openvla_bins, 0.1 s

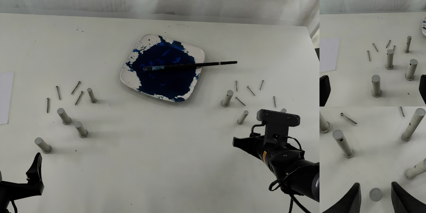R 270 89 710, 12 -14 98, 98 17 -10, 34. L -313 113 561, -4 -63 77, 100 1 7, 100. Camera 716, 2 -49 -87

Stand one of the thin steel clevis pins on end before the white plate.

128 128 128 128 128 128 86 128 128 128 128 128 128 255
